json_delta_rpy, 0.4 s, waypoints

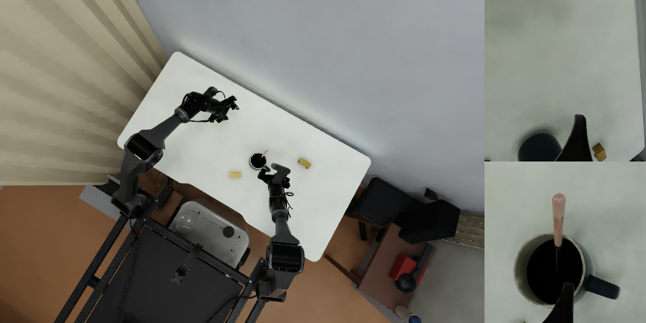R 399 -118 124, 53 26 -81, 18 -96 -20, 84. L 524 170 191, 33 -36 -87, 82 -35 46, 59. Camera 277 -26 1189, 8 5 -100, 50 -87 0

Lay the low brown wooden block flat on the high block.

{"right": {"position": {"x": -105.6, "y": 114.2, "z": -39.7}, "rotation": {"roll": -4.7, "pitch": -7.4, "yaw": 18.2}, "grip": 0.85}, "left": {"position": {"x": -0.2, "y": -0.1, "z": -0.2}, "rotation": {"roll": -0.1, "pitch": 0.0, "yaw": 0.1}, "grip": 0.60}}
